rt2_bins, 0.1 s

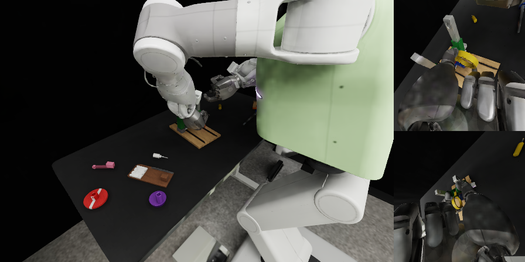R 421 -50 212, 95 -3 -32, -1 -100 8, 28, tips -46 -77 197, -43 -113 197, -24 -79 96, -4 -83 91, 16 -88 80. L 422 20 111, 29 -91 -30, -60 7 -80, 61, tips -51 61 200, -51 135 200, -25 76 99, -5 79 94, 14 82 85. Camera -67 610 564, 53 -62 -57, -76 -65 0

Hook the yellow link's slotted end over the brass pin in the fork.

0 128 128 128 128 128 128 174 128 128 128 128 128 128 128 128 128 128 128 128 128 128 128 129 128 127 128 128 128 209 128 128 128 128 128 128 128 128 128 128 128 128 128 128 128
